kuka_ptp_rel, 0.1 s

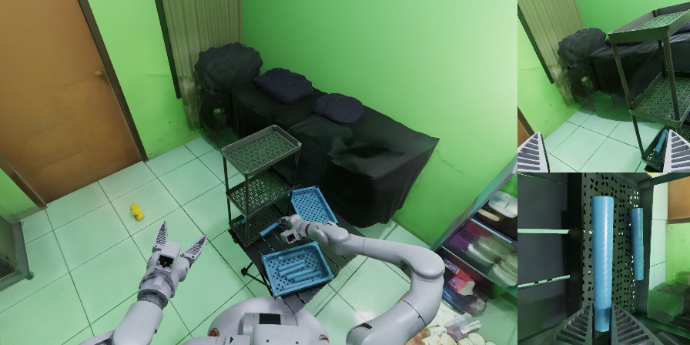R joints 64 -56 -130 -124 11 -22 18, 608 -32 80, 56 47 -68, 52 44 73, 15. L joints 137 50 -168 -142 -167 65 39, 290 291 486, 94 -1 -34, -11 -96 -27, 119. Camera -125 59 1187, 70 2 -72, 5 -100 2

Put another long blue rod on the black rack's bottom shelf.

R: PTP_REL {A1 -0.79, A2 0.69, A3 0.44, A4 1.00, A5 0.16, A6 0.26, A7 -0.68}
R: GRIP(0.0)
